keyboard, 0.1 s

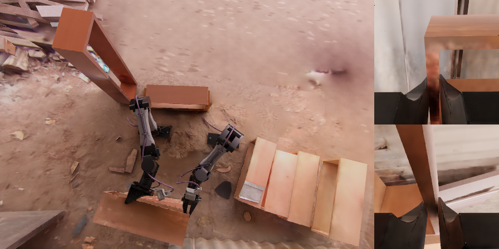R -256 958 -121, -35 -9 -93, -2 -99 10, 13. L -3 1023 -205, -22 -39 -90, -97 -2 24, 11. Camera 1340, 0 97 23, 100 0 0

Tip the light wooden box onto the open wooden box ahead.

R> a1 f10 x13 L> f10 x11
